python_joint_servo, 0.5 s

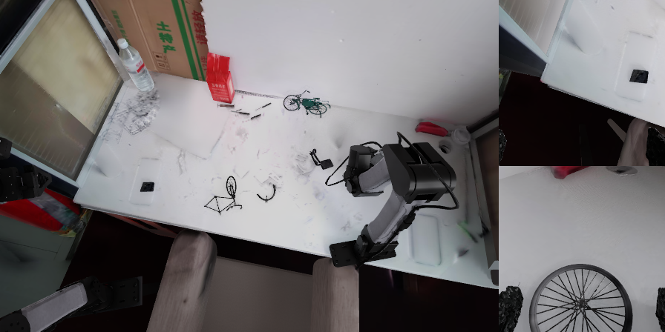R joints -6 110 21 47 56 37, 280 -576 12, 31 -88 -37, -94 -34 1, 92. L joints 12 77 98 -85 7 11, 270 438 305, 45 -3 -89, -2 -100 2, 94. Camera -2 -37 854, 38 -6 -92, -16 -99 0
right.servo_j([-0.113, 1.927, 0.369, 0.825, 0.971, 0.640])
right.gripper.move(0.092)
left.servo_j([0.216, 1.338, 1.706, -1.480, 0.126, 0.197])
left.gripper.move(0.094)

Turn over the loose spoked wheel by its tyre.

right.servo_j([-0.123, 1.944, 0.378, 0.836, 0.941, 0.615])
right.gripper.move(0.071)
